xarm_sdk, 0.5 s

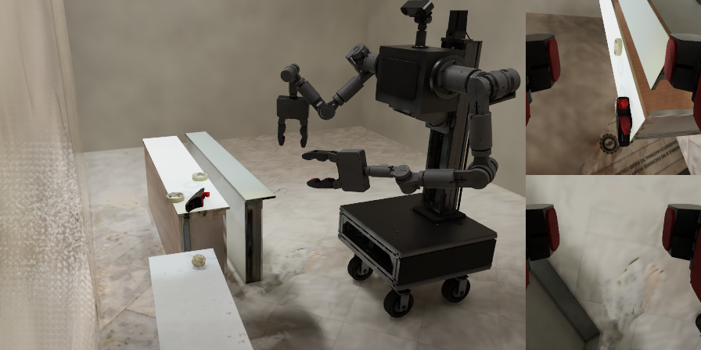R 319 -724 615, -12 -22 -97, -84 54 -3, 106. L 489 -150 664, 46 -86 -20, -12 17 -98, 106. Base. Camera 1370 1634 1357, -32 -88 -34, -94 35 0
right.set_servo_cartesian([318.8, -724.4, 614.7, -178.5, -14.6, -123.3])
right.set_gripper_position(850)
left.set_servo_cartesian([488.9, -150.0, 664.4, -101.8, -1.3, -151.5])
left.set_gripper_position(850)
base.move(0.0, 0.0, 0.0)

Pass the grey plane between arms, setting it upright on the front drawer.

right.set_servo_cartesian([319.1, -724.5, 614.8, -178.3, -14.6, -123.2])
left.set_servo_cartesian([488.9, -150.0, 664.4, -101.8, -1.3, -151.4])
base.move(24.2, 9.0, 0.7)
